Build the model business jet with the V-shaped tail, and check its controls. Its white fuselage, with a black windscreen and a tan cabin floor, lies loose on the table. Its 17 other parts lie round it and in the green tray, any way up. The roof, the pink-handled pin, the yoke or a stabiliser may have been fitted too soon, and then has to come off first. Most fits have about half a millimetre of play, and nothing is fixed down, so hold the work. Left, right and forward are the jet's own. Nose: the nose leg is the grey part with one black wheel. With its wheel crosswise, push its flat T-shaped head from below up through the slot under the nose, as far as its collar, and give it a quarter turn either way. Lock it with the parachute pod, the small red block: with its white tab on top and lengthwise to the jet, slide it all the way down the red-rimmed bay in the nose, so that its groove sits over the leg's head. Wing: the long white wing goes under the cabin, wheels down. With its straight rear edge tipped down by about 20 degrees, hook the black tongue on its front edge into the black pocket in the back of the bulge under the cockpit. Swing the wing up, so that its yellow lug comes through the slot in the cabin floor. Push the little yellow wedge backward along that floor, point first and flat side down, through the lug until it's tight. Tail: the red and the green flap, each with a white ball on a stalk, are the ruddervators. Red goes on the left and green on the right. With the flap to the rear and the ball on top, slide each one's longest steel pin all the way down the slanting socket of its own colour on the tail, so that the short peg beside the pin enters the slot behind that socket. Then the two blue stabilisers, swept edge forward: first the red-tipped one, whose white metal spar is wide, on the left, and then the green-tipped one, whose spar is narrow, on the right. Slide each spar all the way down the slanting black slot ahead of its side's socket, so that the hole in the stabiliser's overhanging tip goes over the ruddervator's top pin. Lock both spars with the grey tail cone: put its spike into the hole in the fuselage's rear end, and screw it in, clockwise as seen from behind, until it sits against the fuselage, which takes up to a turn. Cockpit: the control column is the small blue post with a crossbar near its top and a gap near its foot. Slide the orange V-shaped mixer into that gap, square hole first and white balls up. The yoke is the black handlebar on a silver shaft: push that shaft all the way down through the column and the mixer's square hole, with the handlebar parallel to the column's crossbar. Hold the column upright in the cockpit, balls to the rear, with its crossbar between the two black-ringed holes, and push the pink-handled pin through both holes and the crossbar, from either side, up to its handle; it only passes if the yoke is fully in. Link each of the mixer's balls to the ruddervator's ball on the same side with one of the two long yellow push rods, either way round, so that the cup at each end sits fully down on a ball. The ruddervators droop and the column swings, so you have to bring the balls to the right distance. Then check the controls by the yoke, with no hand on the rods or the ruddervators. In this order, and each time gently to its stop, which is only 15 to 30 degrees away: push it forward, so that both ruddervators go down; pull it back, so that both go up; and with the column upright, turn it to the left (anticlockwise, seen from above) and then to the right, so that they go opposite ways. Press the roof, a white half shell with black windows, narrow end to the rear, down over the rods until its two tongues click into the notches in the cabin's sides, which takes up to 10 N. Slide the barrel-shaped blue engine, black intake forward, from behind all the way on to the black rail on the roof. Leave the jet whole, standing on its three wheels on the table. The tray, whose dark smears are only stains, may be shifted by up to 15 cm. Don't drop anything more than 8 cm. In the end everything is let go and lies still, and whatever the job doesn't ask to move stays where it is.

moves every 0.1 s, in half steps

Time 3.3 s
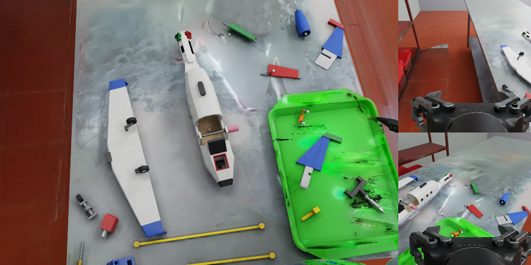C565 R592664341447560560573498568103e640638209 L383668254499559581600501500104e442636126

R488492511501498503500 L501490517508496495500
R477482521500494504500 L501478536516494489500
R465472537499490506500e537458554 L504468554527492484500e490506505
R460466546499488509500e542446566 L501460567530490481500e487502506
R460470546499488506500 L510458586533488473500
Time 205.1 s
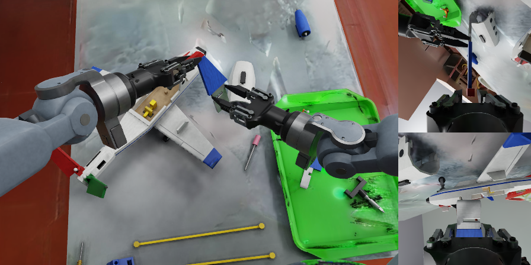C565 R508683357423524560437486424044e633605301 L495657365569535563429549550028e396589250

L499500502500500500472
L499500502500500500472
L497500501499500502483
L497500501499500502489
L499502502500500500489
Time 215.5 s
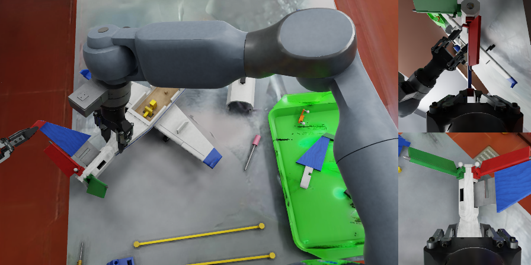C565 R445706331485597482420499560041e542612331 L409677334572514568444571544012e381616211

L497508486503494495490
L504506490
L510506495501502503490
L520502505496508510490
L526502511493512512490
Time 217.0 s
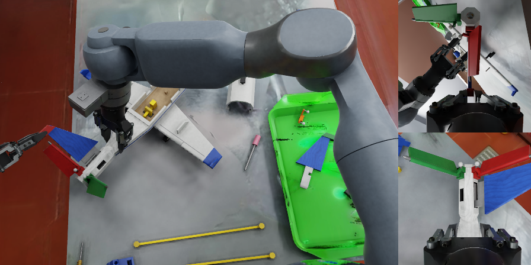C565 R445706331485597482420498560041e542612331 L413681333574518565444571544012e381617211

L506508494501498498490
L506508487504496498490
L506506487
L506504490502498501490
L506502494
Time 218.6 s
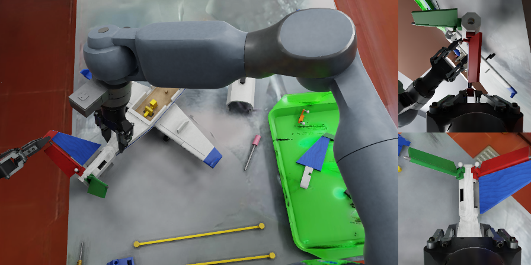C565 R445707331485597482420499560041e542612331 L414683331572515567445571543012e381618209

L517508499497506508490
L521504501497508508490
L517502499500506504490
L513504494502502504490
L509506489503498499490
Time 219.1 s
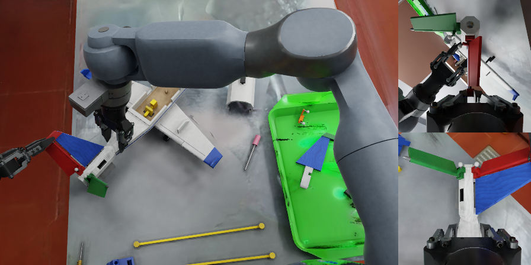C565 R445706331485597482420499560041e542612331 L416683331573518566443568545012e381618209

L505510484502496497490
L502512489500498496490
L502510497496500495490
L503508499
L504508498
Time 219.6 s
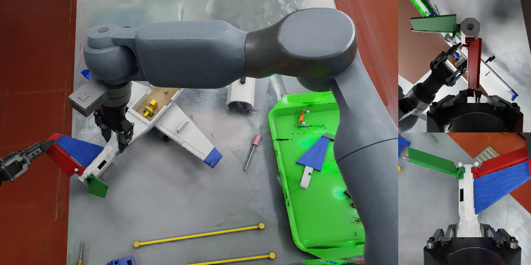C565 R445706331485597482420499560041e542612331 L416684330572516567444570544012e381618208

L505506496
L505506496
L505506496
L505506496
L505506496
L505506496
L504506498
L504504498
L504504498
L504504498
L504504498
L504504498
L504504498
L504504498
L504504498
L504504498
L504504498
L501500498
L500498500
R500500500500500500514 L500498500500500500514
R500500500500500500511 L500498500500500500511
R500500500500500500509 L500498500502500501509
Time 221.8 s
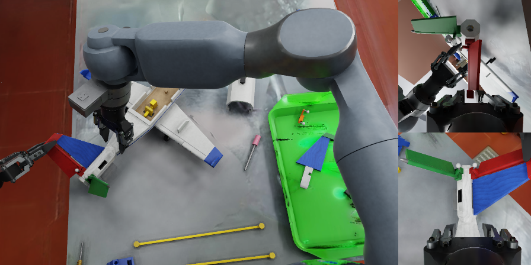C565 R445706331485597482420498560050e542612331 L416685329573516567444571544021e381618208

L496498502
L496498502
L494498501
L494496501
R507478504 L481494488
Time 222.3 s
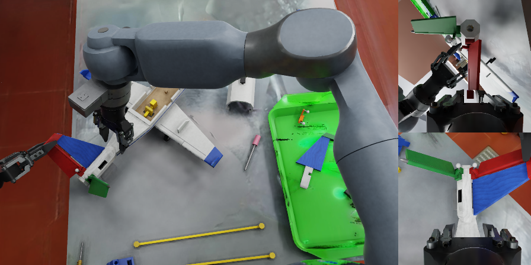C565 R445706331485597482420499559051e544611332 L416685329573516566444570544022e381618207

R509456508 L466490474
R555456510504498498500 L447452465
R604472503507496497500 L437412461
R635496494508492495500 L449398476
R640508483508488495500 L468408487
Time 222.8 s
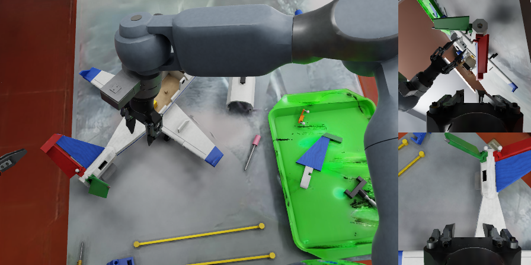C565 R465699333487598487418497557051e562604333 L406672319573517566444571543022e381615196

R640514479506488494495 L483434494e505502465
R641512481506490494495 L484452499e503506476
R638512482506490494494e612472478 L490476501
R639512480505490496500e612474471 L493486503
R640512483508490495495 L493488503
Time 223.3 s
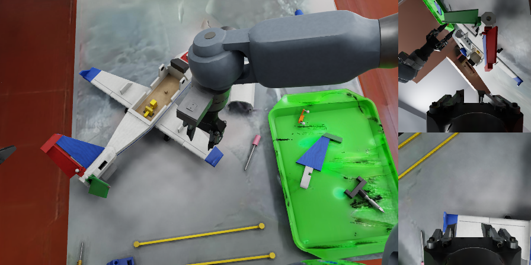C565 R501703331493599492413497550044e591599328 L405666318573516566444571544022e382615192

R640512483508490495500 L492488505
R636510478505490496495 L492488505
R638510479505490496500 L492488505
R636512481508490495500 L492488505
R636512481505492496500 L492488505
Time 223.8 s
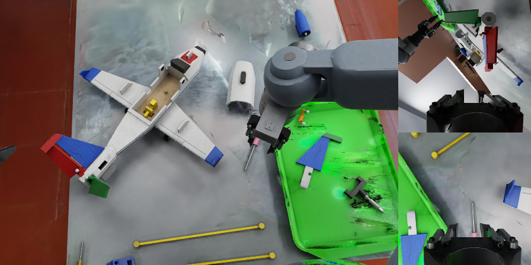C565 R536706329497600499409498542040e620600312 L405666318573516566444571544022e382615192

R635510480505492496500 L492488505
R635510483507492497500 L492492505
R610510481504492498494 L495496504
R588508484504496498494 L496496502
R555504492 L499496502
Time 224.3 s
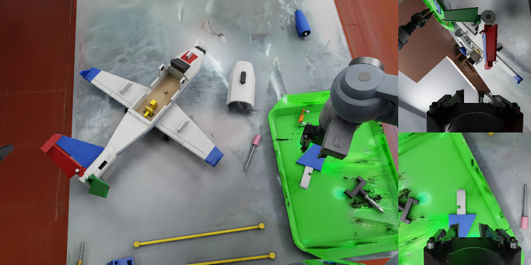C565 R566708326500600505407499537034e642609288 L404665318573516567444570544022e382615191

R534504491 L499496502
R514502497 L499496502
R504500498 L499496502
L499496502
hold
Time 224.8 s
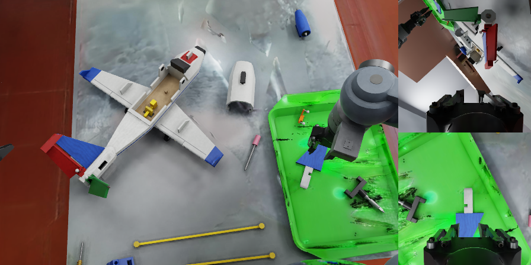C565 R568708326500600505407498537034e644611284 L404665318573516567444570544022e382615191

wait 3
R494520487
R490540478
R493556470
R494558475
R498544485
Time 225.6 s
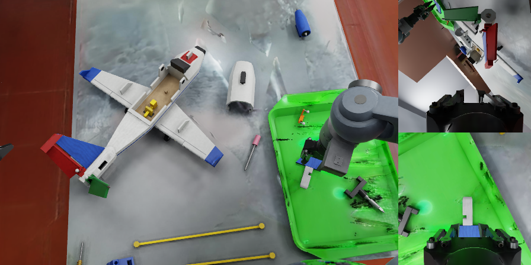C565 R566718321500600505407498536034e642610287 L404665318573516567444570544022e382615191

R501532494
R503516502
R504508500
R503502502501500498466
R503502502501500498466
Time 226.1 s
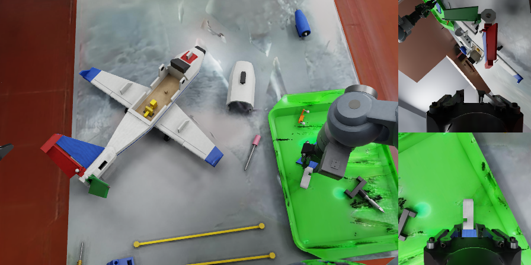C565 R566721321500600505407498536021e641610289 L404665318573516567444570544022e382615191

R503502499501500498477
R503502499501500498482
R501502498500500500482
R501504498500500500482
R501504498
R502502497
R502502497
R502504497
R501504498
R501502498
R503502499
R503502499
R501502498
hold
R503502499
R503502499
R501502498
R501488498
R503474499
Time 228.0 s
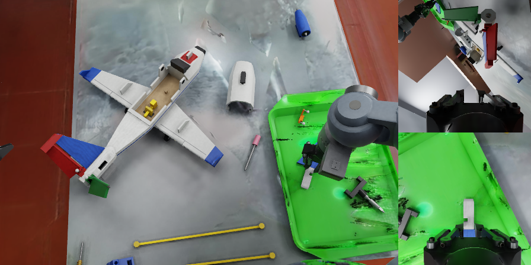C565 R566719321501600505407499536019e642610288 L404665318573516567444570544022e382615191

R490458501502494504490
R478450501505488508490
R459458498509476512490
R447470498511466516490
R445478494510462518490
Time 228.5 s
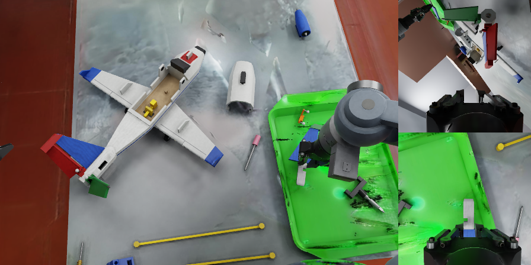C565 R558710321490599510402488516019e645612283 L404665318573516567444570544022e382615191

R447480495512464519490
R447480495513464517490
R446480492511464516490
R436480493513458520490
R431480493514454523490
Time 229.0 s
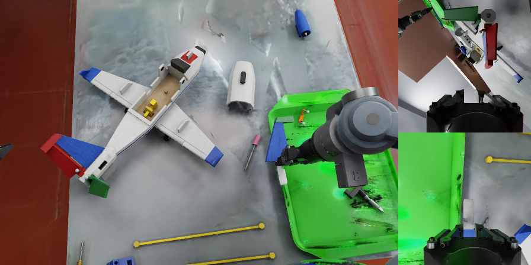C565 R543705320468594514407472477019e646613280 L404665318573516567444570544022e382615191

R416480488517442529490
R402480487520430532490
R402484484520428532490
R401484488520428532490
R405486490519428530490
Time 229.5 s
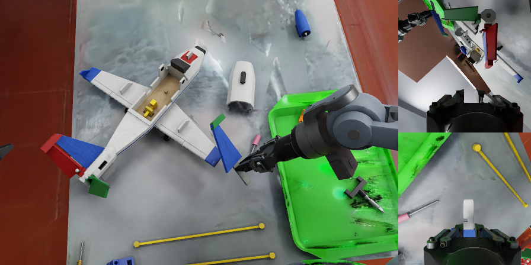C565 R517699317436577499453460422019e640609289 L404665318573516567444570544022e382615191

R403484494520428532490
R403484497522430533490
R401484497522430533490
R407488499522434530490
R413490500520438529490
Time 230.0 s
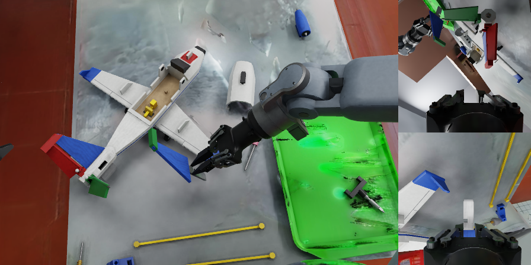C565 R490694314427559466522474406019e619603314 L404665318573516567444570544022e382615191

R430496503516450524490
R444500507513462517490
R450502504512464515490
R447498502513464517490
R446498504513464517490
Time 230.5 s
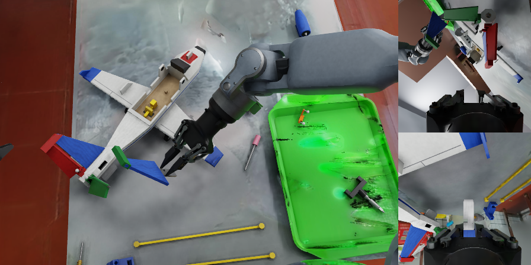C565 R475692313434552446559491420020e598604327 L404665318573516567444570544022e382615191

R448500503511464516490
R455500505509470515490
R464502506509478512490
R478502505506486506490
R485500502504490505490
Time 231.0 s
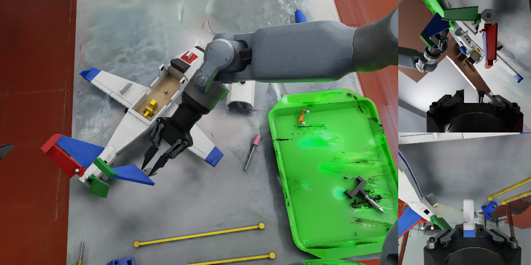C565 R466692312442550435576503435020e583607332 L404665318573516567444570544022e382615191

R492500505
hold
hold
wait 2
L506498501502502501500e499498502
L526490504505508508500e499494506
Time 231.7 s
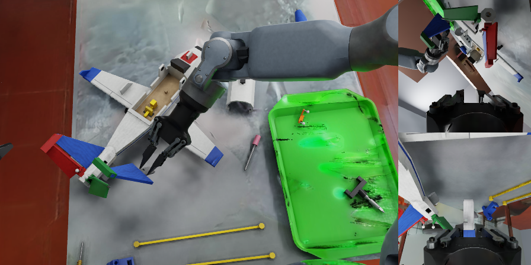C565 R465692313442549435576504435020e582607332 L405664318573516567443569545022e382614192

L554480508510516518500e498488511
L580468512516526527500e497482517
L598460509521534534500e498476522
L611454503528538543500e499466521
L616450494534542552500e501458517
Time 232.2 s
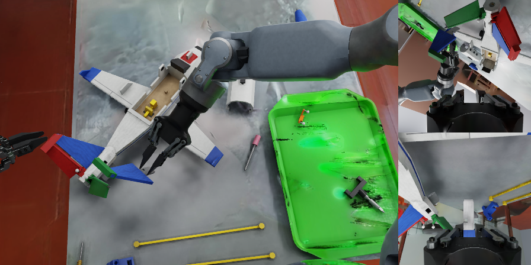C565 R465692313442549435576504436020e582607332 L427656320581530551441539571022e382608195

L619450487538546556500e502450515
L612450478543550560500e505444515
L603456467545550563500e509438508
L590462462546550566500e513434498
L577468456548552567500e517434492
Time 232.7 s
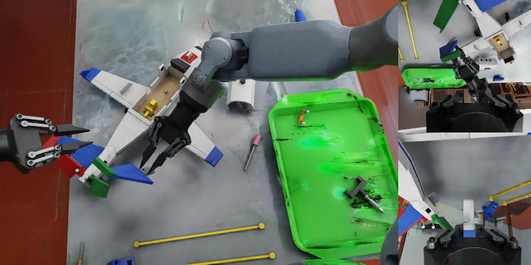C565 R465692313442549435576504436020e582607332 L452645313573560534474478594022e384594197

L563474455546552566500e521434485
L548480452544548565500e524436477
L536486454540546560500e526442469
L524490454535544557500e527448467
L514496459531538552500e528456466
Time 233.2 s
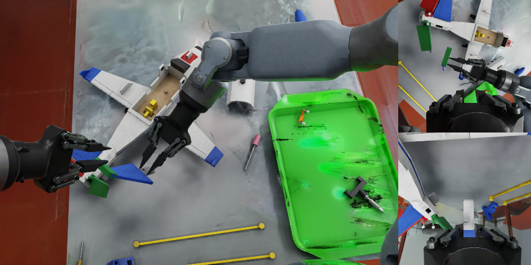C565 R465692313442549435576504436020e582607332 L461642302547581536534446577022e390579191

L508496465526532545500e526464466
L505500470519526538500e522472472
L499500478514518527500e517480480
L500502486507510516500e510488487
L499502494503504507500e505494496
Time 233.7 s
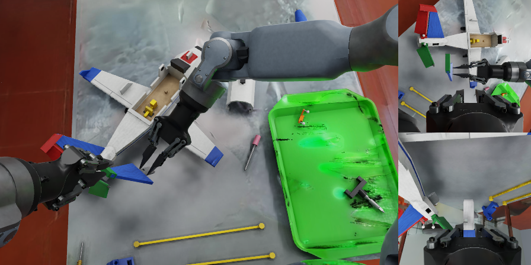C565 R465692313442549435576504436020e582607332 L461642296533585541559448562022e394574185

hold
hold
hold
hold
L502518504
L505536508
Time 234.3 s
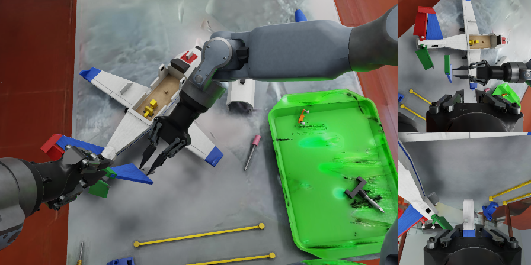C565 R465692313442549435576504436020e582607332 L461644297532585542560447561022e394573186

L509576508
L513604510
L516620505
L514622504e502476569
L508594498e509470557
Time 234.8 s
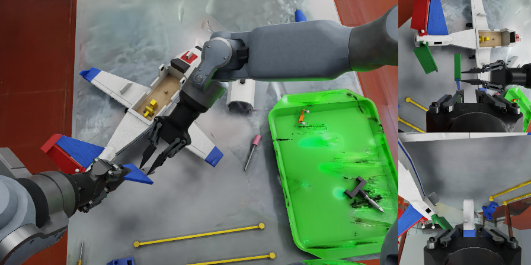C565 R465692313442549435576504436020e582607332 L464668301532585542560447561022e393571197

L503564492
L501534498
L502524497e514474523
L500512500e517474515
L497504498
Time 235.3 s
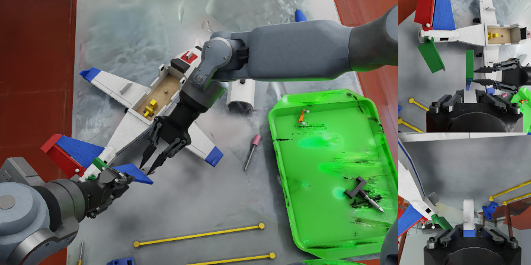C565 R465692313442549435576504436020e582607332 L464676300532585541560448561022e396566204

hold
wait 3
L496516514
L493534531
L495544535e525468577
L495546530
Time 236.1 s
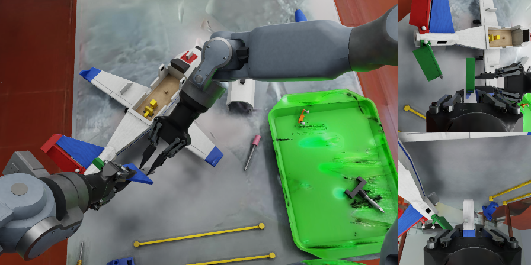C565 R465692313442549435576504436020e582607332 L464682305533585541559447561022e399562213

L500536519
L503528514
L502514508e524478534
L501504503e523478519
L497500501499498502478
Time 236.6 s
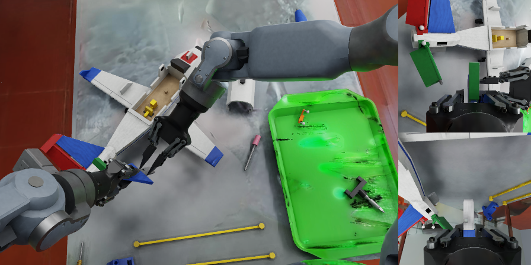C565 R465692313442549435576504436020e582607332 L464686308532585541559448562018e403559222

L499500502499498502478
L499500502501500503487
L500500500500500500494
L500500500500500500494
L499500502500500500494
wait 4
R500500500500500500514
